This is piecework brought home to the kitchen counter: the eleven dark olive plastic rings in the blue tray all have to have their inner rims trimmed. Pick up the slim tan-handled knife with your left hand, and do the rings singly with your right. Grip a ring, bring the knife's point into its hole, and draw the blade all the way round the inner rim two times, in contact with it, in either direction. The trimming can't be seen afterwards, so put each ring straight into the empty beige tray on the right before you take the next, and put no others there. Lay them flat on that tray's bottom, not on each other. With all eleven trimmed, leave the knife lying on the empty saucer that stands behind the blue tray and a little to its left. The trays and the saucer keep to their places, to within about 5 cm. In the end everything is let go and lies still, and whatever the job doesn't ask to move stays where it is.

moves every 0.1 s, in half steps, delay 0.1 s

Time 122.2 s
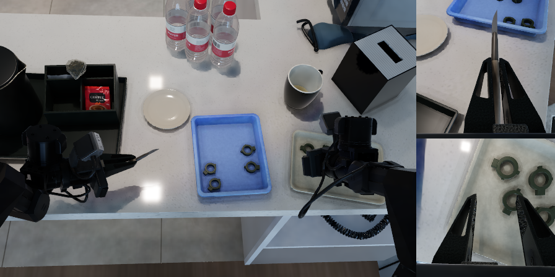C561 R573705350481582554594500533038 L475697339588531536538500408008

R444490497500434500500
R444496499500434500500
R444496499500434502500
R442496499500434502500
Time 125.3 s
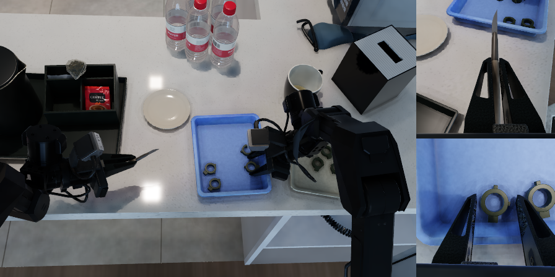C561 R540717346442582498496499600038 L475697339588531536538500408008

R502506498
R502504496
R502504498
R502504498
hold
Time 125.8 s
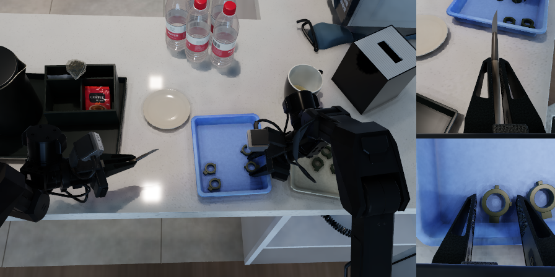C561 R540717346442582498496500600038 L475697339588531536538500408008

hold
hold
R500500500500500500462
R500498500500500500462
R500498500500500500473
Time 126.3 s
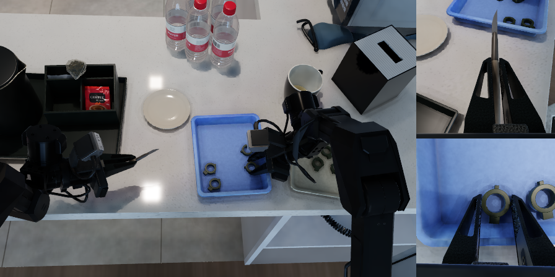C561 R540717346442582498496500600028 L475697339588531536538500408008

R500498500500500500473
R500474500502500500473
R500450502
R492430504489518509490
R486426505477538517490
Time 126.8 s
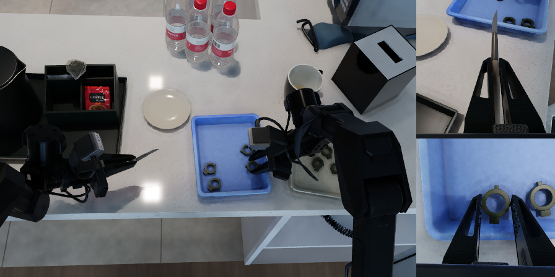C561 R539710345440580497501504600028 L475697339588531536538500408008

R480440503471544520490
R478450503469546522490
R472462502469548522490
R470468498467548522490
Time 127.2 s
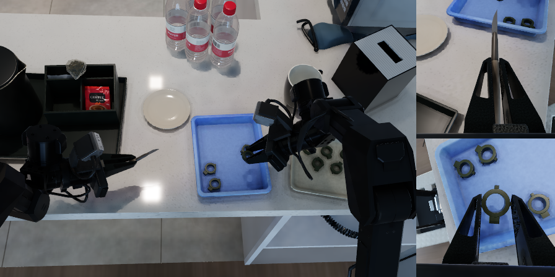C561 R535700346428570502533531589028 L475697339588531536538500408008

R466474496467546522490
R462476494469544522490
R458478492469544522490 L530500500
R456478492469546522490 L558500499
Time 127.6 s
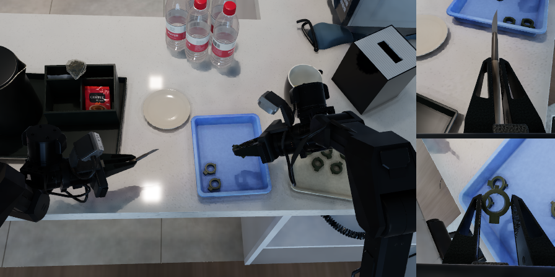C561 R528695347421559513554558561028 L476698339587531537539500408008

R454478492469544522490 L604498494
R453476489471542520490 L632498495
R458480492479532517490 L617498492
R464482490487522511490 L583498492
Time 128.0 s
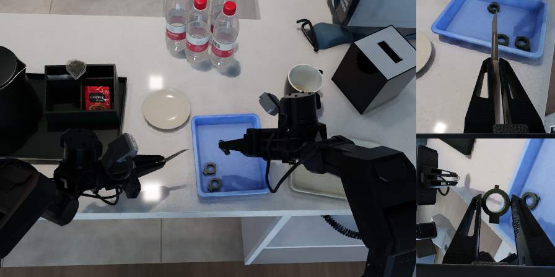C561 R519691346418551527557577529028 L497697338588531536538500407008

R480492495494510506490 L538500500
R490496493 L516498501
L504500502
L502498504
